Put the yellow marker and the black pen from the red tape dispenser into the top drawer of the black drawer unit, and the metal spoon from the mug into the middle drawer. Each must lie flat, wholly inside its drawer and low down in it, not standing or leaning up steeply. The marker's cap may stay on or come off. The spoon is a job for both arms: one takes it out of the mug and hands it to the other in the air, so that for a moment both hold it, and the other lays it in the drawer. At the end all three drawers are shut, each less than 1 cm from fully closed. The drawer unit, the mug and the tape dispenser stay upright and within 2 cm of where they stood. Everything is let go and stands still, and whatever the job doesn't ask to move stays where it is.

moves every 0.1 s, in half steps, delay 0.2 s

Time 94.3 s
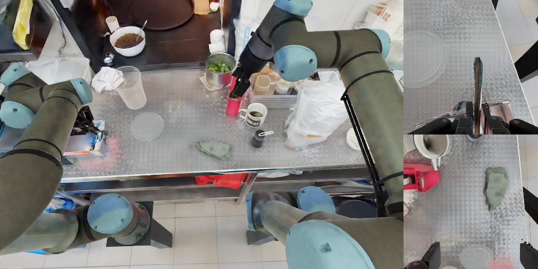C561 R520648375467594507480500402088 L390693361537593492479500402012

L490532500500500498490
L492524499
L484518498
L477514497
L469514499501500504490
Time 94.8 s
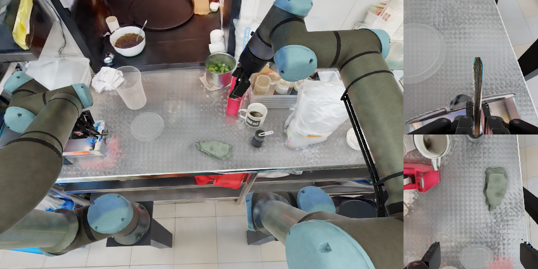C561 R520648375467594507480500402088 L388700361539592492479500402012

L476510502
L474508500
L471508498501500504490
L467506499
L467506499501500506490
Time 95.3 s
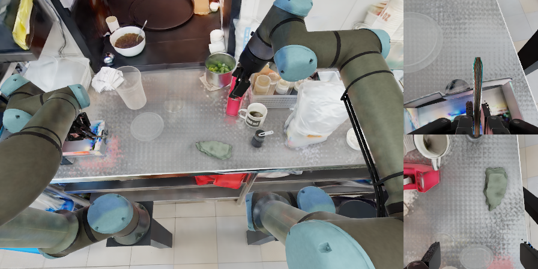C561 R520648375467594507480500402088 L382702361537593492479500402012

L467506499
L472506500501500504490
L472508500501500506490
L472510500501500508490
L476508500501500506490
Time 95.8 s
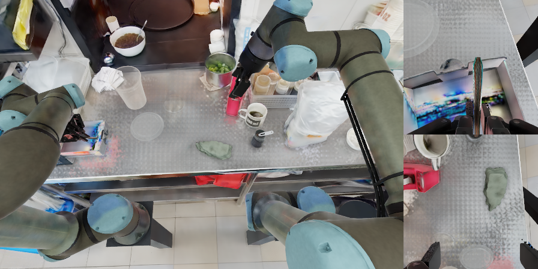C561 R520648375467594507480500402088 L375704360534594493479500402012

L486512498501500508490
L494516499504500512490
L496522499504500516490
L496522501504500516490
L496522501502500516490
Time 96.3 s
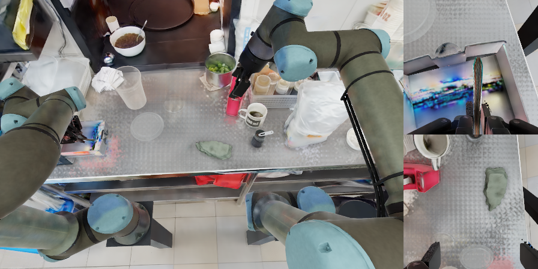C561 R520648375467594507480500402088 L371706360528596494479500402012

L498520500502500516490
L498518500502500516490
L498518498504500516490
L498512500502500510490
L500506500
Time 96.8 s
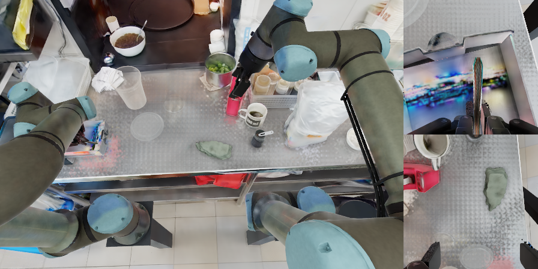C561 R520648375467594507480500402088 L371712360514599497479500402012

L500500502500500500516
L500500500500500500516
L500500500500500500516
L500498500500500500506
hold
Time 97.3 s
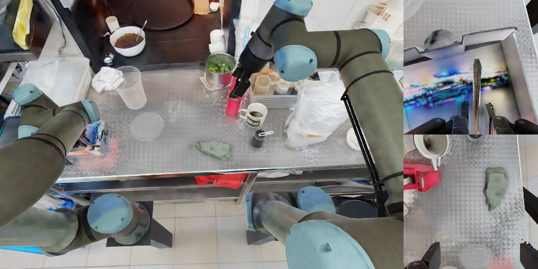C561 R520648375467594507480500402088 L370713360511599497479500402025

hold
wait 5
L500488500
L500476500
L500474500
L500474500
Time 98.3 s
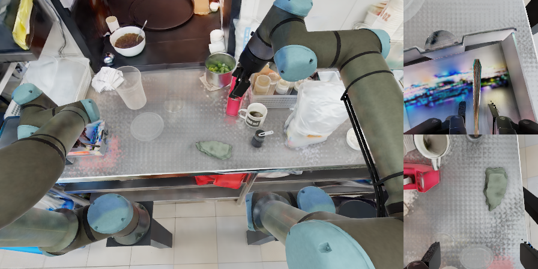C561 R520648375467594507480500402088 L370712360511599497479500402028

L500474498
L500468498
L500470498
L500468500
L500468500
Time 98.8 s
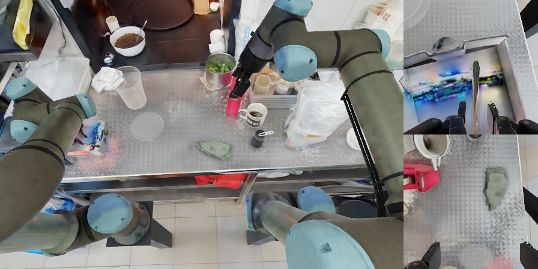C561 R520648375467594507480500402088 L370705360511599498479500402028

L500480500
L500492500
hold
hold
hold
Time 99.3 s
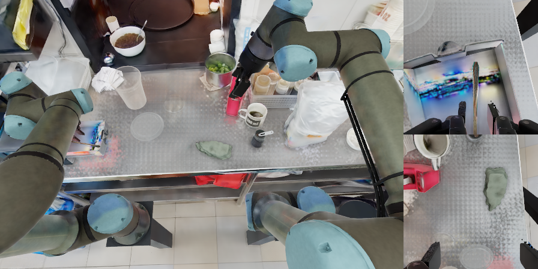C561 R520648375467594507480500402088 L370700360511599498479500402028

L512500496501500504472
L523500494502500510472
L532498495502500514474
L530498495502500516491
L530498495504500516500
L532498495504500516500
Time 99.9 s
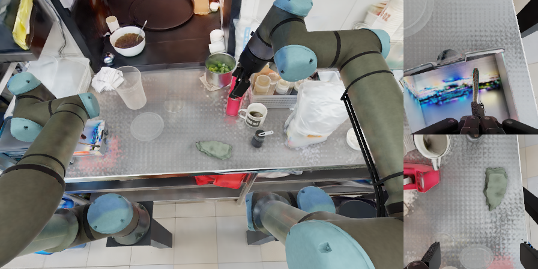C561 R520648375467594507480500402088 L374700360505600498479500402000

L532496495504500516500
L532496495502500516500
L523498494502500512500
L523500494502500510500
L525500494502500512500
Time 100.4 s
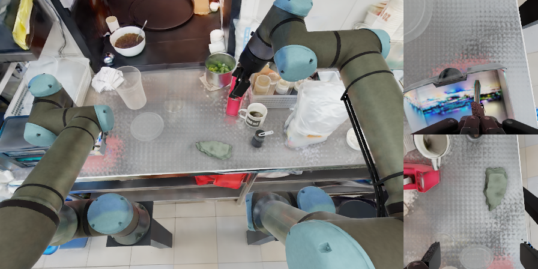C561 R520648375467594507480500402088 L381699359493600502479500402000

L532498495502500516500
L530498495502500516500
L530498495504500516500
L525498494504500512500
L527498494502500514500
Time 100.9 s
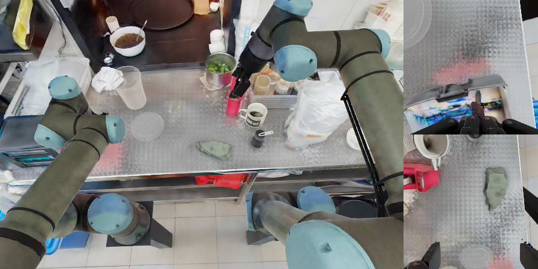C561 R520648375467594507480500402088 L387698358483598503479500402000

L527498494502500514500
L532500495502500516500
L530498495504500516500
L520500497502500510500
L516510496502500512500
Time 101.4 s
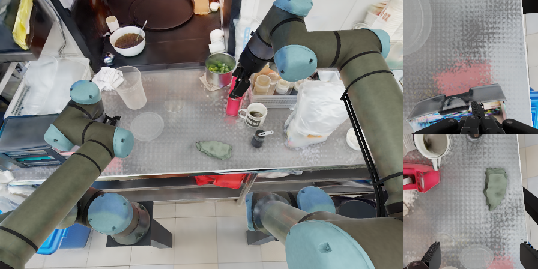C561 R520648375467594507480500402088 L394698357472596506479500402000

L514522496502500512500
L518526497502500516500
L508528499502500512500
L502530498502500512500
L498534498504500510500
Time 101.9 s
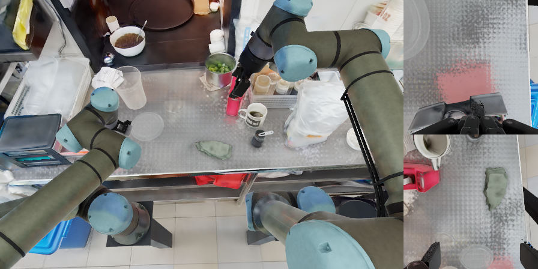C561 R520648375467594507480500402088 L398701356463592508479500402000

L500532500504500510500
L490528500501500508500
L482526499501500508500
L477522497
L475514498
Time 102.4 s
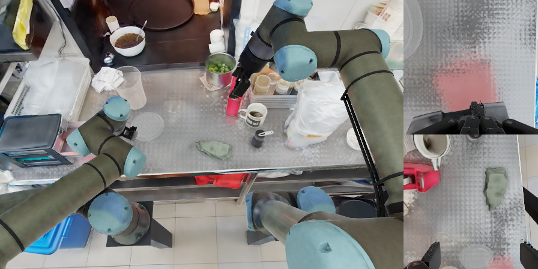C561 R520648375467594507480500402088 L397707356456589510479500402000

L471506496
L467502497
L465502497
L465500497
L475500498
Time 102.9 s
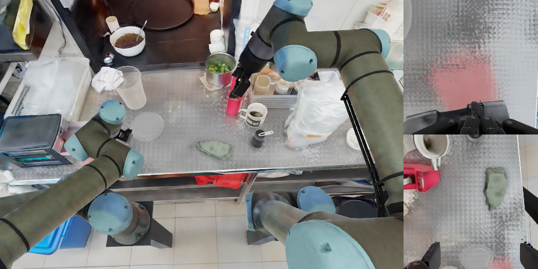C561 R520648375467594507480500402088 L391709356455589510479500402000

L477502497
L475502498
L467502497
L471500496
L469502497
